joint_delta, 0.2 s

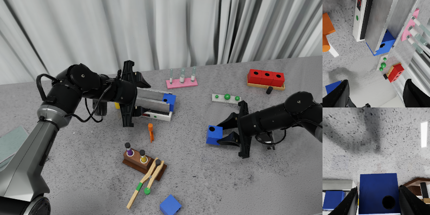R joints -7 90 -60 49 60 77, 325 -172 72, 22 61 -76, -95 31 -3, 40. L joints -19 107 -102 -38 60 -83, 423 38 156, 32 -60 -73, 88 -10 47, 59. Camera 8 50 657, 60 -8 -80, -14 -99 0

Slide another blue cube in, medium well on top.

R535559388478503582460 L500500500500500500501
